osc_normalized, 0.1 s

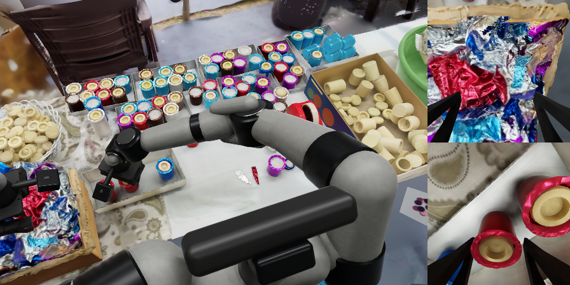R 392 189 47, -1 0 -100, 64 77 0, 59. L 301 401 208, 0 -1 -100, -100 -5 0, 88. Camera -73 86 900, 50 -18 -85, -33 -94 0

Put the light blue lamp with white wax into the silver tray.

[0.005, -0.001, 0.024, -0.001, 0.001, -0.005, -0.35, 0.000, 0.000, 0.000, 0.000, 0.000, 0.000, -1.00]
